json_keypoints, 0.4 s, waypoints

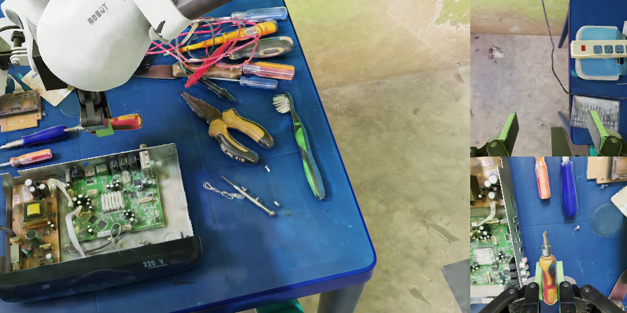R 396 7 61, -2 3 -100, 99 -11 -3, 18. L 350 530 400, 47 -2 -88, 0 -100 3, 87. Camera -109 -53 709, 52 -14 -85, -27 -96 -1
{"right": {"points": [399.1, 4.4, 180.5, 377.7, 9.5, 61.0, 415.2, 5.4, 60.1]}, "left": {"points": [293.3, 532.6, 505.6, 349.8, 476.3, 401.1, 349.7, 583.7, 398.4]}}

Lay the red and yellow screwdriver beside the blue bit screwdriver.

{"right": {"points": [405.4, 22.9, 157.8, 395.7, 23.8, 37.8, 415.6, 22.9, 37.8]}, "left": {"points": [293.2, 532.6, 505.6, 349.8, 476.3, 401.2, 349.6, 583.7, 398.4]}}
